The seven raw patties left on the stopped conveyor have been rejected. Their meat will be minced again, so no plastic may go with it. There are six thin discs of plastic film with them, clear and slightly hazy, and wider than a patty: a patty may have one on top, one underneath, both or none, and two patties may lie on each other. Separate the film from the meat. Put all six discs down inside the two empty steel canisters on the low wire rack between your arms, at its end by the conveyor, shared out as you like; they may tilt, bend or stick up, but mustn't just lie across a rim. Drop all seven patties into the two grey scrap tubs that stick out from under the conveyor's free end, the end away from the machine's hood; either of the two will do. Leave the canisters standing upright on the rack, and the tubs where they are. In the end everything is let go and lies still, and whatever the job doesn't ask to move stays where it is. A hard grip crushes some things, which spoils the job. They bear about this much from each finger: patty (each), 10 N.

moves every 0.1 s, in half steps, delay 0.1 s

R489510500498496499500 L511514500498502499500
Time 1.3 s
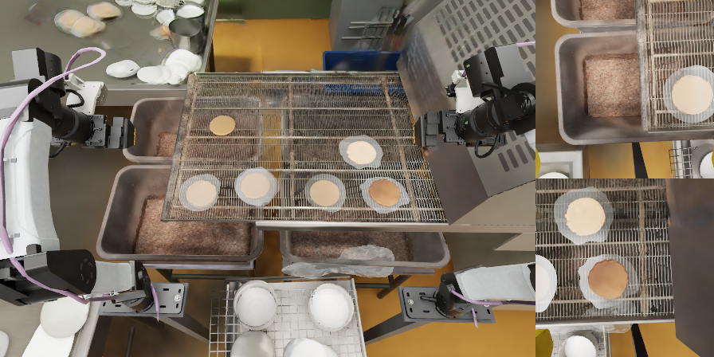C557 R587635362500587549600499502094 L403633363502589546600500497094

R476522500497492501500 L520526500496504500500
R443550501493482501494 L546560501491510500494
R416568502491474500494 L567582502488512501494
R395590499487466501488 L584606498484514502488
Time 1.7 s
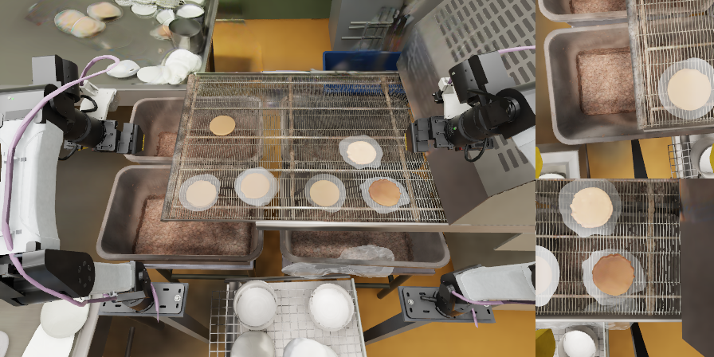C557 R582640362498589545600498509090 L408641364504591541600499492091

R386602499483464499488 L589616498483512503488
R381608497481462498488 L589622496482512505488
R377608495481462498488 L589624496480512504488
R377608495481462498488 L590626499478510505488
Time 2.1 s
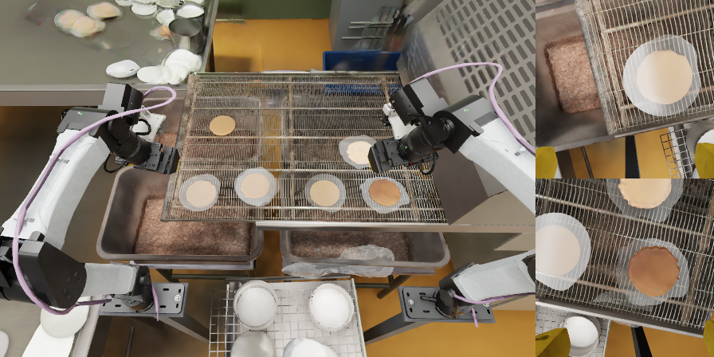C557 R560660362491593535595497533070 L427664364508595530597499477071

R380608494481460498488 L595628499477510507488
R380610494480458495488 L589612498481508507488
R381608492481456494488 L578596498483508508488
R391596493485460493488 L553564500489504506488
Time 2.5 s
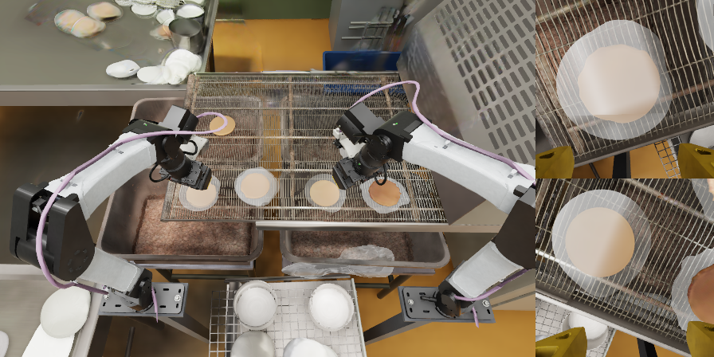C557 R541681362490597520586498551051 L443684364507598517594499467052

R398574502490464498488 L537544501492500503488
R416536511498472504489 L517520501497498501489
R434514514501478507494 L510510502499498502493
R455496513503486508500 L505504502
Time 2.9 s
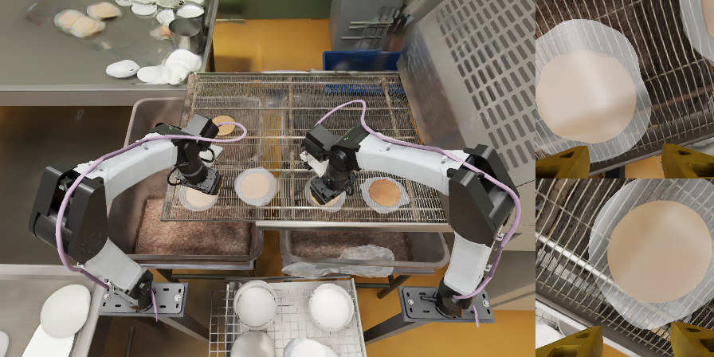C557 R531694360492599511578499563036 L447689364506599513594499466037

R465486515505490509500 L503502503
R470484513507492510500 L503502503
R472484514505494509500 L503502503
R473484512505494509500 L503500503
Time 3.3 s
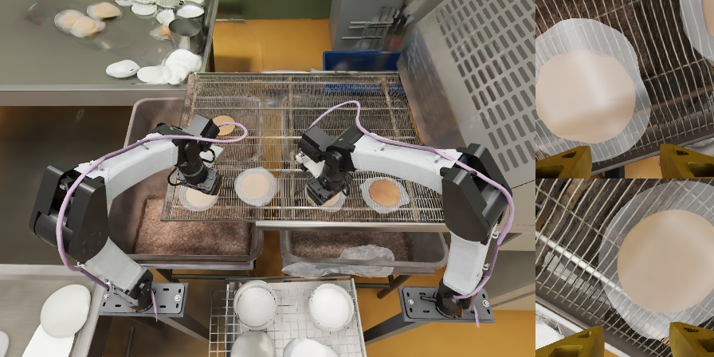C557 R530694361492599511577499564036 L447689364506599513594499466037

R474484510505494509500
R480488506504494506500
R487494505 L501498503
R494498504 L501498503
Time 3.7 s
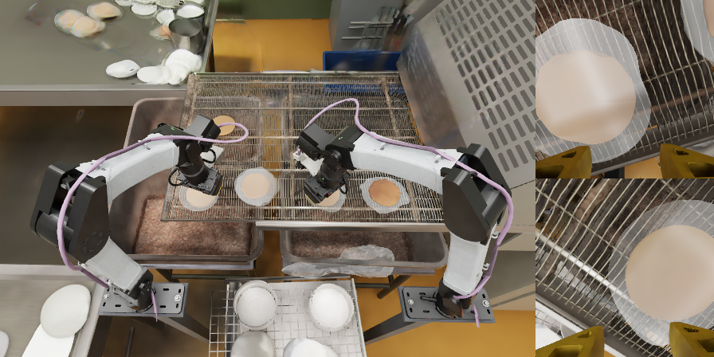C557 R527692362488598513575500566036 L447690364505599513594500467037

hold
hold
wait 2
R498510499 L505508502
R495520498 L508518501
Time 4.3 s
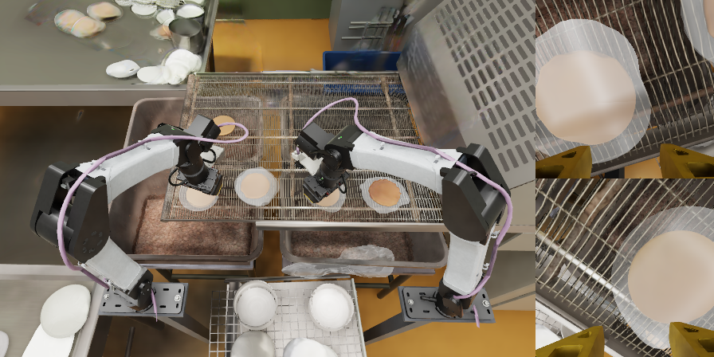C557 R526693362487598513574501567036 L448690365505599514594500466037

R491544491 L515542496
R490566482 L516562490
R499576478494502493500 L509570484494498504500
R510576478492504490500 L500562485494496504500
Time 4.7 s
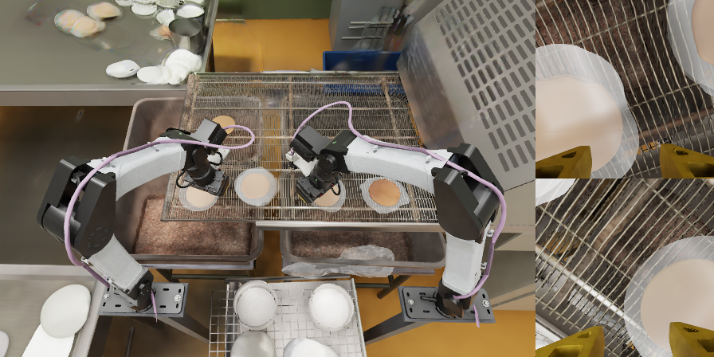C557 R521697364483597516573501568036 L452695367507598517594499466037

R515558485493506492500 L496544489494496504500
R518544488494506493500 L493534490494498504500
R519532487494506493500 L493524490
R520526485494506493500 L492516488
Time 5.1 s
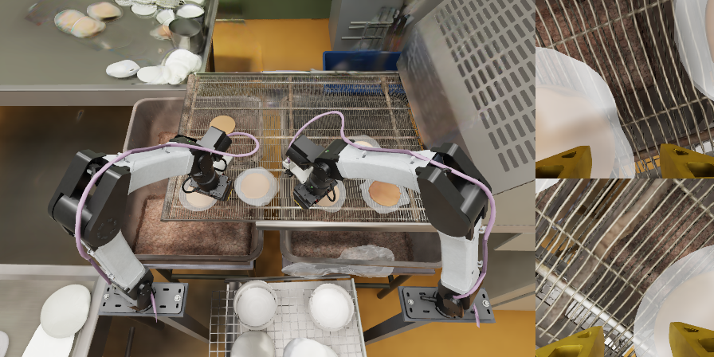C557 R520704363484598515573501568036 L453702367506599516594499467037

R522522486494506493500 L492512488
R522520486494506493500 L492510488
R522520486494504493500 L492510488
R520522485494504493500 L492510488
R516516488496504494500 L493508490
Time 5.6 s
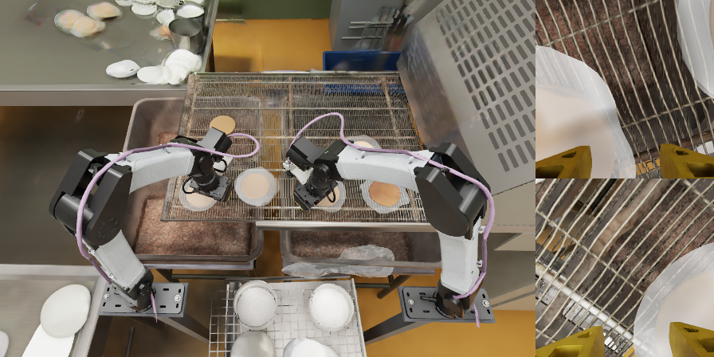C557 R521705363485598514573501568036 L452702366506599515594499467037

R512510492 L496506494
R506504496 L497502497
hold
hold
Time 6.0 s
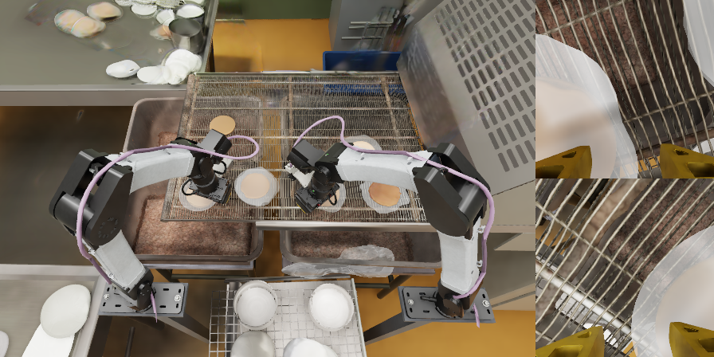C557 R522706361487598513575501567036 L452703365505599514594500467037

hold
R504500502500500500494 L500500500500500500494
R506500505500500500494 L498500499500500500494
R505500504500500500488 L500502500500500500488
R505500504500500500488 L500502500500500500488
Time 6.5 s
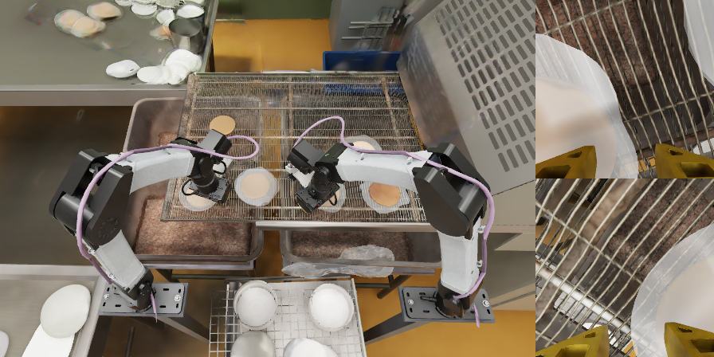C557 R523706361487598513575501566028 L452703365505599514594500467029

R503500503500500500488 L500500500501500498488
R503500503500500500489 L500500500501500498488
R505486504500500500491 L500486500500500500490
R505472504500500500493 L501470503501500498493
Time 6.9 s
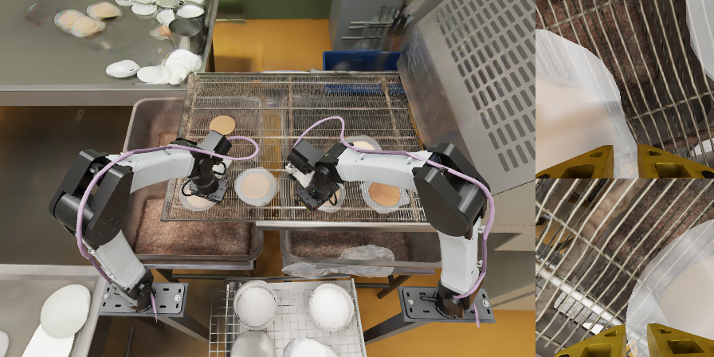C557 R523706361487598512575501566010 L451703365505599514594500467009

R503430503502498501494 L501430503503500499495
R494390508506498505495 L504388506506500496495
R487342514517500516495 L507348514520500489495
R486310518526500525504 L510326518531500485504
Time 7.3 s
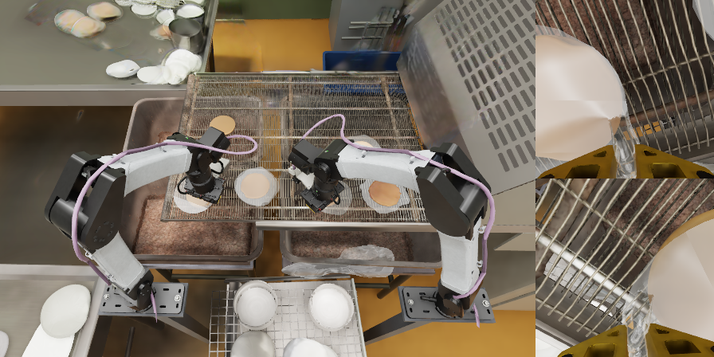C557 R526700358494600507575500566009 L450693362503600510594501467009

R491310516527500528500 L504336506530500487500
R497330512526500525500 L503356503527500488500
R498374510520500518500 L503394503522500490500
R499404508518500514500 L503420503517500492500
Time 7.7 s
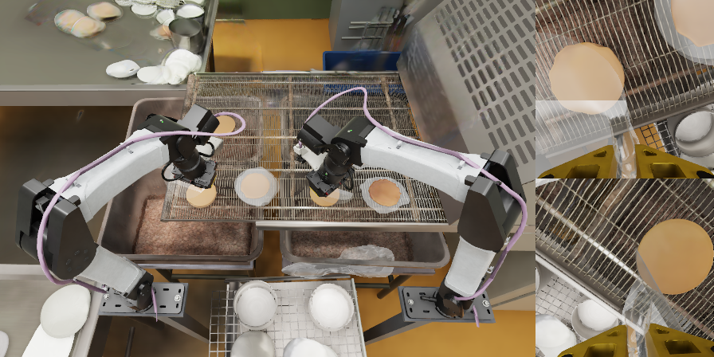C557 R527679358485598515575501566009 L449674361507598519594500467009

R495432511515500511500 L503446503511500494500
R495444511513500510500 L504460506509500495500
R494446513513500510500 L506466507509500495500
R493448510513500510500 L506466507509500495500
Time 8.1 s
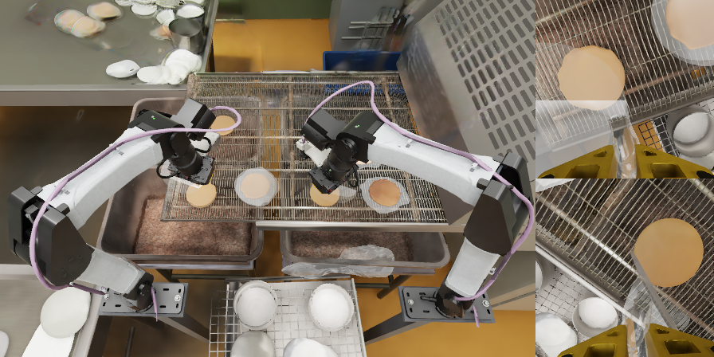C557 R527676358485598516575501566009 L449670361508597521594500467009

R493448510513500510500 L506468507509500495500
R493448510513500510500 L506468507509500495500
R494456508509500509500 L505474504508500497500
R498472505506500505500 L502482501
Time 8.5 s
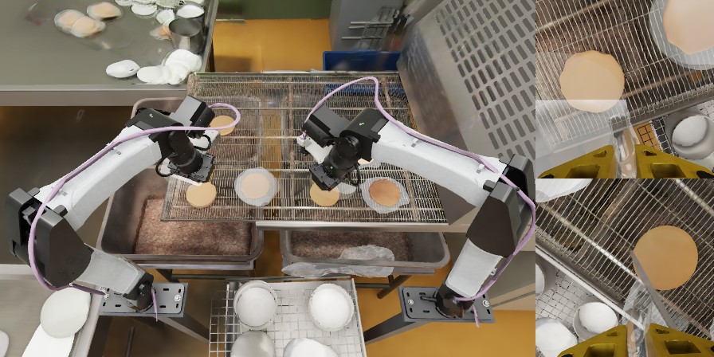C557 R527671359482596519575501566009 L449667361509597524594500467009

R499492502 L500492500
hold
hold
hold
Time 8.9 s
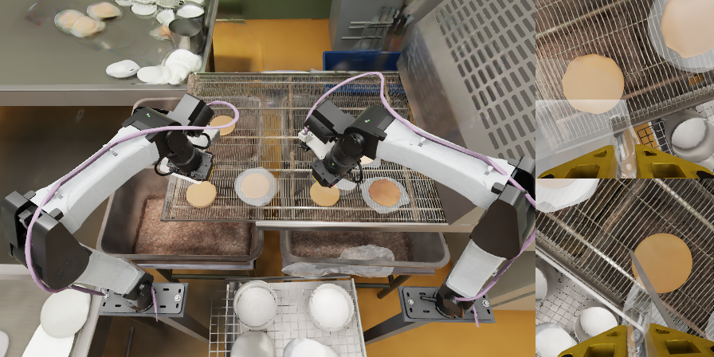C557 R526669359480596522575501566009 L449666361509596525594500467009

hold
hold
hold
hold
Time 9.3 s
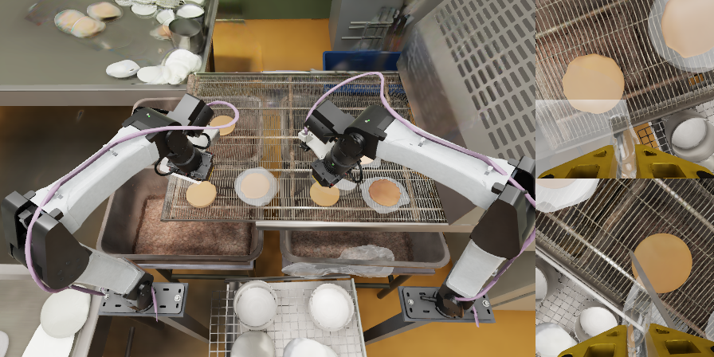C557 R526669359480596522575501566009 L449666361509596525594500467009

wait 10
R503504484498498499500 L506502487500504500500
R504504467 L512502473500508500500
R511506422498494499500 L530506432500518500500
R521506385500494500500 L539516399497526501500
R523508357501494503500 L546526367494534504500
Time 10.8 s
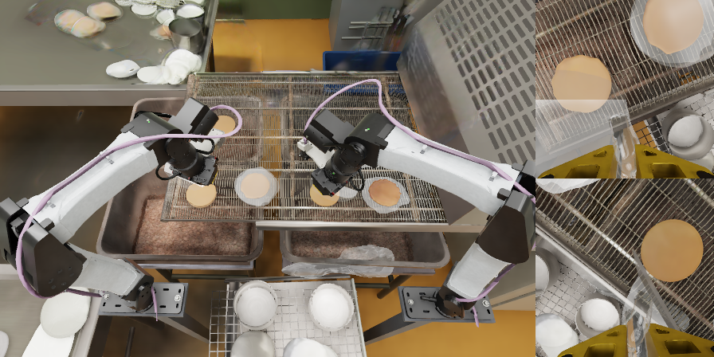C557 R527670351481596519572500569009 L454663355513595527591499459009

R523512350503496503500 L549532357494534504500
R526538354501498503500 L552534355493534506500
R527562361500500500500 L550534356495532506500
R526596383501502498500 L547546361495532506500
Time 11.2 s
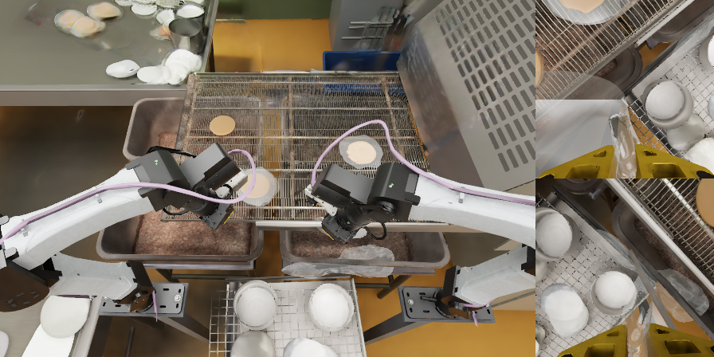C557 R530673321477595518564501577009 L468664328522595522575498434009

R524620399501502498500 L544556364497534507500
R525644430500502496500 L540582376499536508500
R526656452500502496500 L541602385499540506500
R524666476501500494500 L525638406501542513500
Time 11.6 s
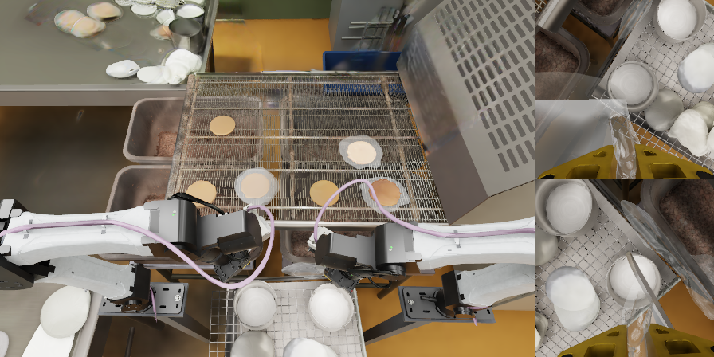C557 R530691307473595517560503580009 L477670307528595515557496418009

R531678485501498487500 L512656424502546514500
R536666492500496485500 L496672450503546517500
R537646495500496485500 L482680466503550517500
R532604497501496487500 L472670479503548519500
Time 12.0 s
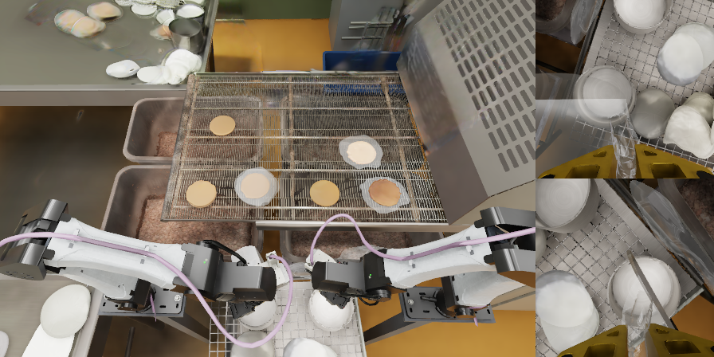C557 R529717304471594517559503581009 L485691295534594510537496407009

R532576497501496487500 L461654485502546521500
R528544497500496491500 L462614487501536518500
R524526500501496492500 L460586491499528517500
R524518500501496492500 L466554493498518514500
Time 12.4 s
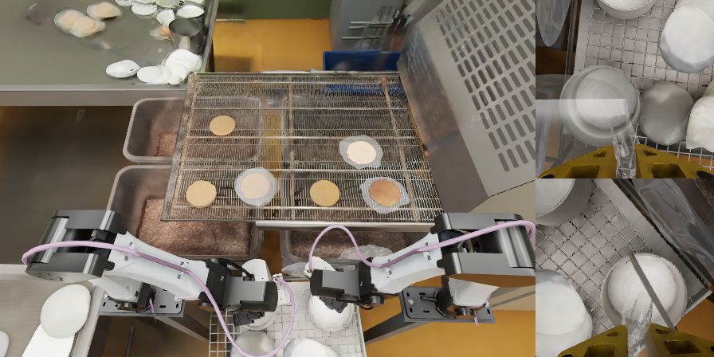C557 R531727304473595517559502581009 L485711293532595506520500402009

R522518499501498494500 L469540497499512513500
R522518499501498494500 L470532498498508510500
R522518499501498494500 L470530498498506510500
R520514500501498494500 L468530499497506512500
